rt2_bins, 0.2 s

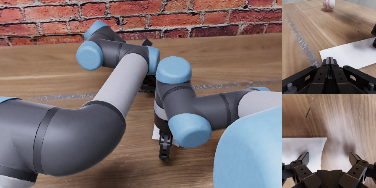R 548 -64 13, -5 1 -100, -96 27 5, 85. L 737 -96 23, -47 -71 -52, -83 56 -1, 1. Camera 93 60 799, 63 -8 -77, -12 -99 0

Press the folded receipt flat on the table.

0 126 128 128 128 128 128 0 128 128 128 128 128 128 255
